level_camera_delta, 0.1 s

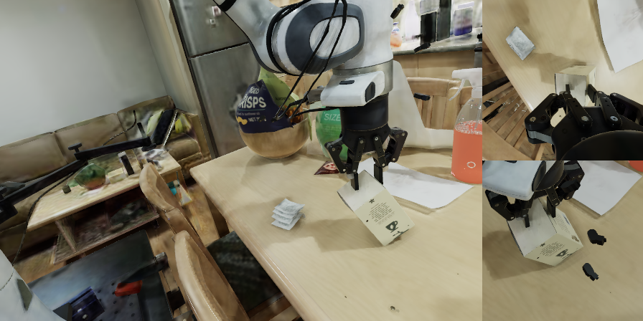R 173 293 467, -1 100 1, 100 1 4, 40. Camera 416, -9 39 92, 97 23 0

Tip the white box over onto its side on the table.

R479495491498500488499
